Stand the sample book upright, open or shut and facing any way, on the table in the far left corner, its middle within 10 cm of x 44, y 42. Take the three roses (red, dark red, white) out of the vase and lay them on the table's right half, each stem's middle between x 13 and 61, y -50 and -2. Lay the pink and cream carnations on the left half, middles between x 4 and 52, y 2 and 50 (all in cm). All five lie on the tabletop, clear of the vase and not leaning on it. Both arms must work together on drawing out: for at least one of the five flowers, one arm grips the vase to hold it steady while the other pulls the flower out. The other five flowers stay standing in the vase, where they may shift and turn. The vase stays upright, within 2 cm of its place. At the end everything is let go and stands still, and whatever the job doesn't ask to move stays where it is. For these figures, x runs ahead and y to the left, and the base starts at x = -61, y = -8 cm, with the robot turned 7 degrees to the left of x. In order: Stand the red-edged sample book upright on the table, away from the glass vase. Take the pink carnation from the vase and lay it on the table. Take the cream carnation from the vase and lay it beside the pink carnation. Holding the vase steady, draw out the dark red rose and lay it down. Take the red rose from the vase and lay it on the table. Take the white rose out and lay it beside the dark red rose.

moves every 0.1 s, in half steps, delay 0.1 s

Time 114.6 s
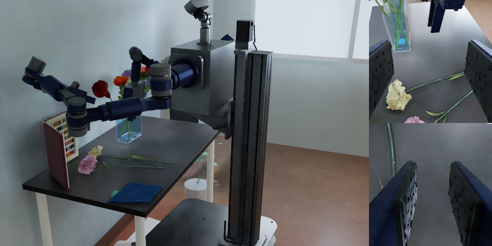C520 R433667715487599503527501596022e493628742 L395626664549546574584499445051e409603560 E500539

B505482488
B505482488
B505482488
B505482488
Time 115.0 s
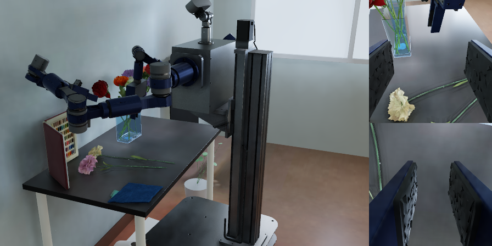C520 R434667722487599503529501596022e496628747 L396626671551546573582499443051e407603567 E500539

B505482489
B505482489
B505482488
B505482488
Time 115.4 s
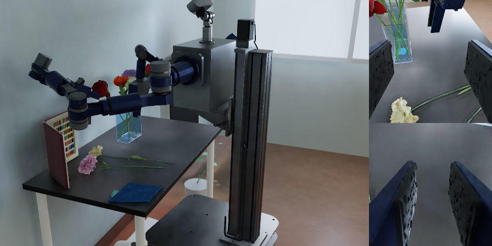C520 R437667729487599504531501595022e499628753 L397626679552546572581499441051e406603575 E500539

B504487491
B503492495
hold
hold
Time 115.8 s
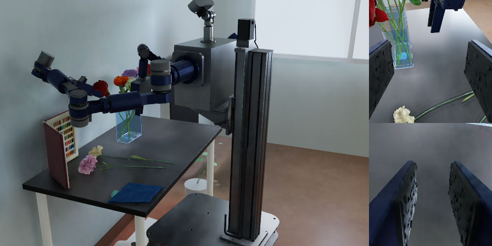C520 R438667733487599504533501594022e501628756 L398626684554546571580499440051e405603580 E500539

hold
hold
R496496505500498504500 L504506510501500502534
R495492510504496510500 L507514519501500502534
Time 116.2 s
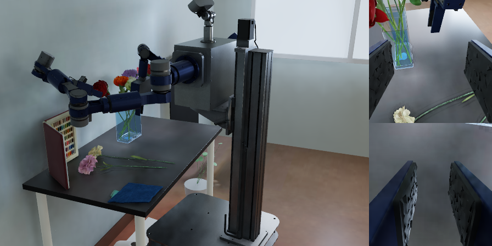C520 R438666734485599504533501594022e501629757 L398626685553546571580500440074e405603580 E500539

R494492513505494509500 L508518521498498501512
R495494508503496505500 L505512511
R496494505503498505500 L505512511
R494492509504496507500 L507516519
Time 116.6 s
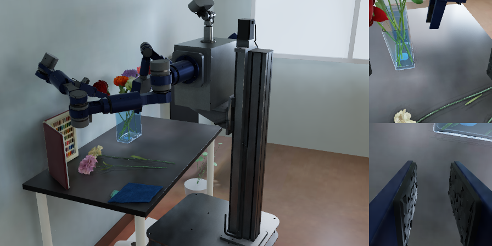C520 R437664736480598506530500595022e501630759 L399629688552546572581500441085e405604581 E500539

R494492509505494509500 L508518521498498501500
R494492509504494510500 L507518519
R492492510504496510500 L507518519499498503500
R494492509505496509500 L508518521
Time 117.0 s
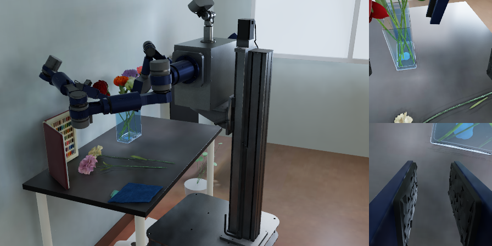C520 R435662738473596509526499596022e502632761 L401633693551548572582500442085e405605582 E500539

R497494507503496505500 L507514515
R496496505503496505500 L507514515500498500500
R494494506504496507500 L506516517
R494494506504496510500 L507518519498498501500
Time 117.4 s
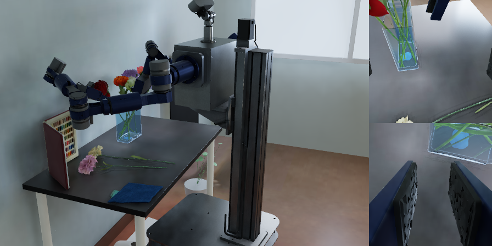C520 R434661739468594511524497597022e502633763 L402636696550548572582501443085e404606583 E500539

R494494506504496510500 L510518520
R494494506504494507500 L510518520
R494494506504494507500 L507518519498498501500
R494494506505496509500 L507518519
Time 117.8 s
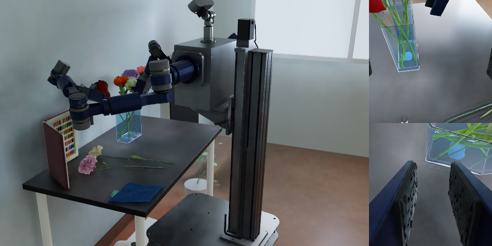C520 R433659740462592512520495598022e503635765 L404640701548549573583501444085e404607584 E500539

R496496505503498505500 L506512513
R498498504501496506500 L506512513500498500500
R495496503502494508500 L506516517
R495496503504496507500 L507518519
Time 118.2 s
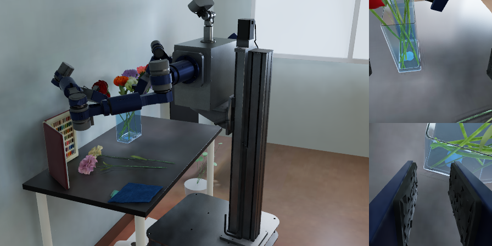C520 R432658741456589513517494598022e504636767 L405643704547549573584501445085e403608586 E500539

R495496503505496509500 L508518521
R496496505505496509500 L508518521500498500500
R496496505504496507500 L509520518
R495494503502494508500 L509520518
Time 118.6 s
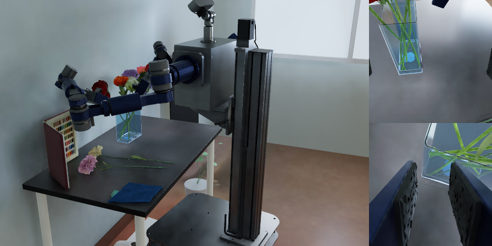C520 R431657742451586515515492599022e505638769 L407647708547549574584501446085e403609588 E500539

R497496502501496506500 L506512513498498501500
R497498502503496505500 L506512513
R495498503504496507500 L506516517
R495496503505496509500 L508516521
